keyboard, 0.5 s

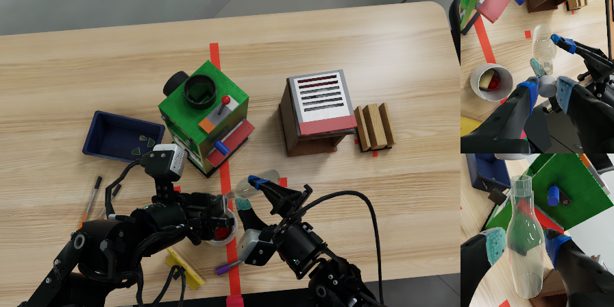R 26 651 119, -63 23 74, 43 -69 59, 36. L -17 599 90, 58 72 37, 80 -58 -14, 17. Camera 813, 0 96 26, 100 0 0

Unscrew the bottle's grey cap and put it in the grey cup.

R> d29 r58 w17 k6 j9 x36 L> a13 f43 s16 e5 j12 x17
